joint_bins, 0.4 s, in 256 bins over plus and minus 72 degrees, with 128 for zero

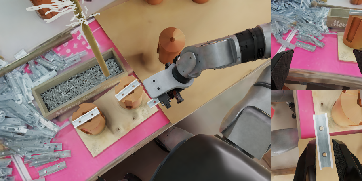R joints -8 -93 12 -46 60 48 26, 165 -153 130, 13 40 -91, 92 -40 -4, 20. L joints 53 19 -8 -41 -7 -6 -1, 163 150 125, 95 -12 -31, -13 -99 -2, 82. Camera 119 16 756, 17 -21 -96, -79 -62 0

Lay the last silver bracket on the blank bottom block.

173 124 93 149 125 112 138 16 128 128 128 128 128 128 128 255
